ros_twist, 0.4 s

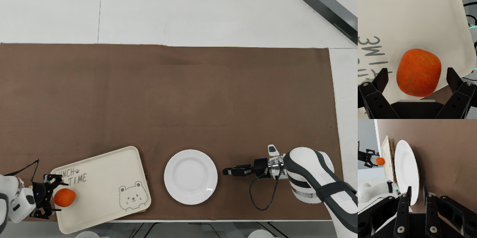R 358 -213 59, -14 86 -50, 7 -49 -87, 27. L 263 435 68, -29 -29 -91, -96 7 28, 88. Camera 448 0 872, 16 -2 -99, 0 -100 2

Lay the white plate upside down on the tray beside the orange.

right_twist: {linear: {x: -0.005, y: 0.030, z: -0.018}, angular: {x: 0.00, y: 0.00, z: 0.00}}
right_gripper: {position: 0.026}
left_twist: {linear: {x: 0.018, y: 0.016, z: 0.054}, angular: {x: 0.00, y: 0.00, z: 0.00}}
left_gripper: {position: 0.087}
